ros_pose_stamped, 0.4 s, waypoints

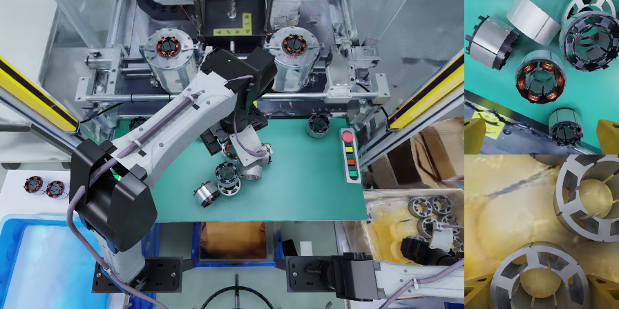R 66 -566 37, 40 -8 -91, -22 -98 -1, 60. L 302 -3 344, 1 -1 -100, -50 86 -1, 85. Camera 45 -3 944, 34 1 -94, -1 -100 -1
right_pose: {position: {x: 0.0658, y: -0.5659, z: 0.0375}, orientation: {x: 0.972, y: -0.108, z: 0.206, w: 0.017}}
right_gripper: {position: 0.0599}
left_pose: {position: {x: 0.3023, y: -0.0028, z: 0.3444}, orientation: {x: -0.260, y: 0.965, z: -0.005, w: 0.003}}
left_gripper: {position: 0.0849}

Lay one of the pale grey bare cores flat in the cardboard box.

right_pose: {position: {x: 0.0654, y: -0.5652, z: 0.0327}, orientation: {x: 0.974, y: -0.108, z: 0.199, w: 0.019}}
right_gripper: {position: 0.0195}
left_pose: {position: {x: 0.3003, y: -0.0039, z: 0.3457}, orientation: {x: -0.364, y: 0.931, z: -0.012, w: -0.006}}
left_gripper: {position: 0.0858}
